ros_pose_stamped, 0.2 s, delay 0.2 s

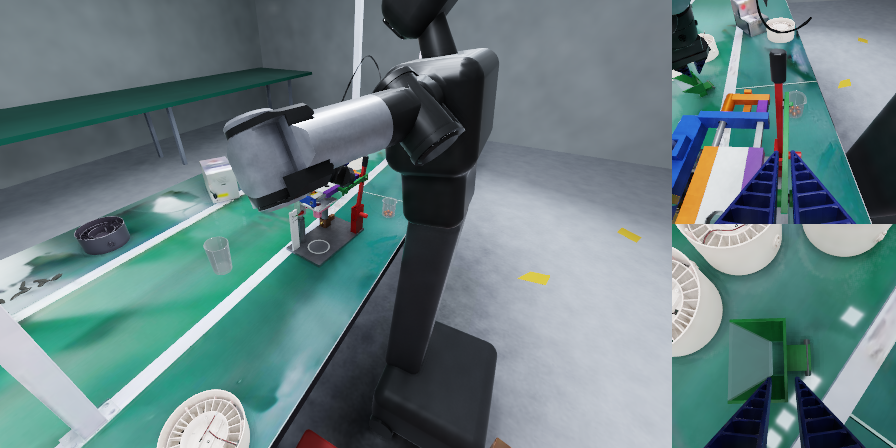R 454 -341 87, 32 -40 -86, -80 -60 -2, 24. L 216 20 243, -10 -88 -46, -99 11 2, 13. Camera -163 769 644, 41 -72 -56, -87 -50 0
right_pose: {position: {x: 0.4545, y: -0.3407, z: 0.0866}, orientation: {x: 0.861, y: -0.435, z: 0.239, w: 0.109}}
right_gripper: {position: 0.0236}
left_pose: {position: {x: 0.2155, y: 0.0201, z: 0.2433}, orientation: {x: 0.575, y: -0.632, z: 0.341, w: 0.392}}
left_gripper: {position: 0.0134}

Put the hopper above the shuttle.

right_pose: {position: {x: 0.4594, y: -0.3502, z: 0.0681}, orientation: {x: 0.862, y: -0.435, z: 0.237, w: 0.111}}
right_gripper: {position: 0.0235}
left_pose: {position: {x: 0.2154, y: 0.0201, z: 0.2434}, orientation: {x: 0.575, y: -0.632, z: 0.341, w: 0.392}}
left_gripper: {position: 0.0123}
